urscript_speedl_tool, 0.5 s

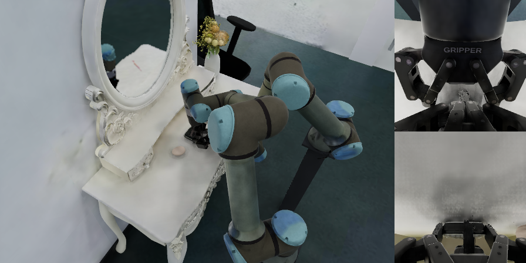R 9 1141 908, -72 53 44, -52 0 -85, 67. L 23 1138 895, 16 98 -10, -52 -1 -85, 0. Camera 1158, 1 77 64, 100 -1 0

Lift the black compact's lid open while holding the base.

speedl(in_tool([0.003, 0.000, 0.001, 0.00, 0.01, 0.00]), a=5) # right
rq_move(106) # right
speedl(in_tool([-0.002, -0.001, 0.001, 0.00, 0.01, 0.00]), a=5) # left
rq_move(254) # left
